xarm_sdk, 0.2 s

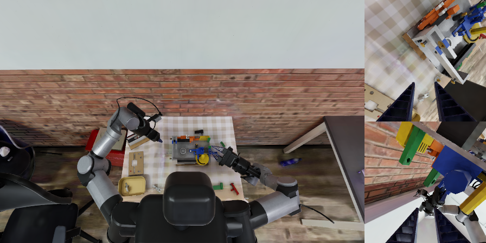R 369 -178 250, 54 84 7, -69 49 -53, 26. L 405 123 295, -2 -48 -88, -59 -70 40, 32. Camera 25 -4 1296, 45 0 -89, -1 -100 0
right.set_servo_cartesian([369.2, -178.4, 249.9, -82.3, 57.7, -26.5])
right.set_gripper_position(212)
left.set_servo_cartesian([405.4, 122.8, 295.1, 155.7, -15.3, -33.2])
left.set_gripper_position(261)

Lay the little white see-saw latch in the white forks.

right.set_servo_cartesian([369.0, -178.3, 250.0, -82.3, 57.7, -26.6])
right.set_gripper_position(221)
left.set_servo_cartesian([390.8, 148.3, 287.9, 156.0, -11.2, -28.3])
left.set_gripper_position(264)
